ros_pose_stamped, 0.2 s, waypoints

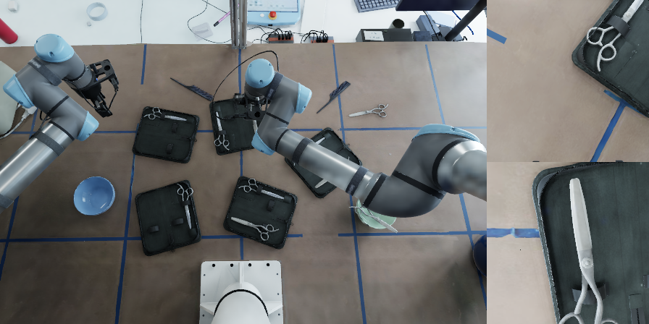R 680 -57 57, 22 1 -98, -1 100 1, 56. L 654 467 111, 0 0 -100, -90 -43 0, 72. Camera 149 1 1041, 29 -1 -96, -3 -100 1
right_pose: {position: {x: 0.6801, y: -0.0571, z: 0.0570}, orientation: {x: -0.006, y: 0.994, z: 0.006, w: 0.109}}
right_gripper: {position: 0.0564}
left_pose: {position: {x: 0.6536, y: 0.4673, z: 0.1114}, orientation: {x: -0.846, y: 0.533, z: 0.000, w: 0.002}}
left_gripper: {position: 0.0715}

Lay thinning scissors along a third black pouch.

right_pose: {position: {x: 0.6800, y: -0.0558, z: 0.0475}, orientation: {x: -0.005, y: 0.994, z: 0.008, w: 0.108}}
right_gripper: {position: 0.0463}
left_pose: {position: {x: 0.6539, y: 0.4673, z: 0.1116}, orientation: {x: -0.846, y: 0.533, z: 0.000, w: 0.002}}
left_gripper: {position: 0.0719}
